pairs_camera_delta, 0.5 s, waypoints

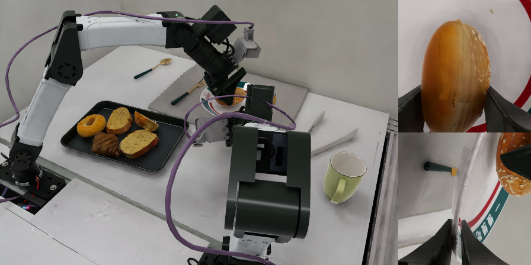R 120 -33 878, -20 -16 97, -12 -98 -18, 6. L 81 -103 925, 63 45 63, 26 65 -72, 40. Camera 709, 0 -75 -66

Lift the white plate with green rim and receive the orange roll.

R: position x=+0 y=+1 z=+0 rotation rx=+0.3 ry=+0.2 rz=+0.1 grip=-6 | L: position x=+9 y=+5 z=+4 rotation rx=+0.4 ry=+2.3 rz=-0.6 grip=-11
